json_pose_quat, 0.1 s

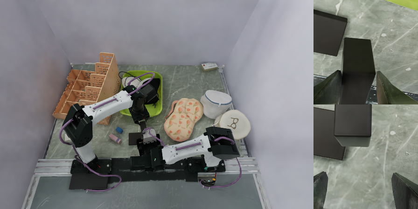R 96 11 105, 83 20 -52, 23 -97 0, 60. L 208 42 129, 14 -2 -99, 39 -92 7, 33. Camera -188 1 957, 52 -4 -85, -2 -100 4
{"right": {"position": [0.096, 0.011, 0.105], "rotation": [0.056, -0.865, -0.103, -0.489], "gripper": 0.060}, "left": {"position": [0.208, 0.042, 0.129], "rotation": [0.024, 0.977, 0.199, 0.069], "gripper": 0.033}}

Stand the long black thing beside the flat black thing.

{"right": {"position": [0.102, 0.010, 0.114], "rotation": [0.045, -0.854, -0.100, -0.509]}, "left": {"position": [0.208, 0.040, 0.129], "rotation": [0.018, 0.977, 0.201, 0.065], "gripper": 0.000}}
